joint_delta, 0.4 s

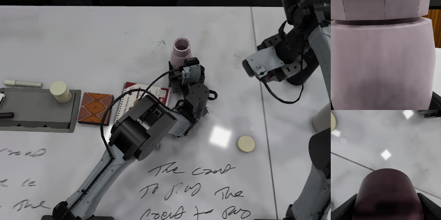R joints 7 114 121 -89 -9 -113, 388 -215 220, 12 17 -98, 85 49 19, 56. L joints -43 151 86 65 -60 1, 513 6 56, 96 29 0, 29 -96 -2, 70. Camera -47 33 900, 42 2 -91, 2 -100 -1

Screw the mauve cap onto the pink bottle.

R496493496501501499460 L480474494512506535459
